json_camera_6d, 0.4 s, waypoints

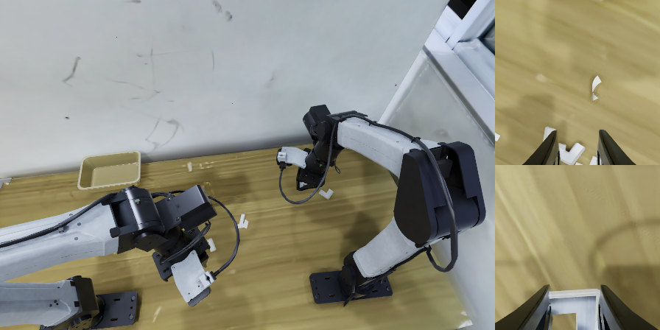R 154 50 765, -24 56 79, 24 -76 60, 34. L -108 221 575, 25 65 71, -80 56 -23, 27. Camera 729, 6 -54 -84
{"right": {"position": [0.154, 0.050, 0.765], "rotation": [-0.940, -0.337, -0.049, 0.241, -0.759, 0.605], "gripper": 0.034}, "left": {"position": [-0.108, 0.221, 0.575], "rotation": [0.545, 0.512, -0.663, -0.798, 0.558, -0.225], "gripper": 0.027}}

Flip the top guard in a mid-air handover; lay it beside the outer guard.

{"right": {"position": [0.166, 0.069, 0.813], "rotation": [-0.960, -0.254, 0.116, 0.275, -0.787, 0.551], "gripper": 0.029}, "left": {"position": [-0.119, 0.278, 0.625], "rotation": [0.470, 0.763, -0.443, -0.878, 0.355, -0.320], "gripper": 0.027}}
